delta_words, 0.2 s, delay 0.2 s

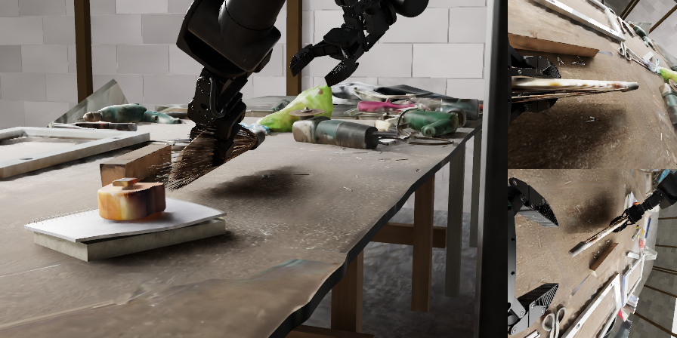R 117 68 1699, -67 57 -48, -67 -17 72, 101. L -79 187 1349, -14 65 75, 84 48 -26, 19. Camera 243, 0 16 99, 100 0 0

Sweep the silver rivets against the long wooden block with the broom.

R tipaway 0 close 1 L right 64 down 1 away 18 cw 1 close 19
